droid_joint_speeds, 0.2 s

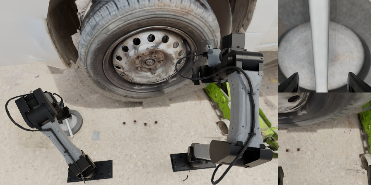R joints -13 77 99 -84 -7 -12, 276 -293 465, 48 1 -88, 1 -100 -1, 98. L joints 33 133 79 -37 0 9, 325 457 59, -2 -2 -100, 41 -91 1, 56. Camera -103 7 993, 53 -3 -85, -9 -100 -2

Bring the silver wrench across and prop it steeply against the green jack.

[0.00, 0.00, 0.00, 0.00, 0.00, 0.00, 0.00, 0.00, 0.03, -0.06, 0.10, 0.00, 0.00, 0.44]
